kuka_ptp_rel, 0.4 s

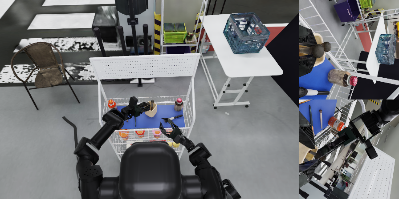R joints 10 -30 19 -101 5 -20 15, 467 -82 186, 71 70 0, 60 -61 52, 35. L joints -40 29 -51 -78 43 25 -15, 637 8 141, 58 -68 -44, -75 -66 4, 12. Camera -97 -11 1277, 57 1 -82, -2 -100 -2

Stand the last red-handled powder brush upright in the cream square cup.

R: PTP_REL {A1 0.01, A2 0.00, A3 -0.02, A4 0.05, A5 -0.01, A6 -0.02, A7 0.00}
R: GRIP(35.9)
L: PTP_REL {A1 0.87, A2 -1.24, A3 0.74, A4 1.83, A5 -2.27, A6 -0.88, A7 -1.39}
L: GRIP(25.3)
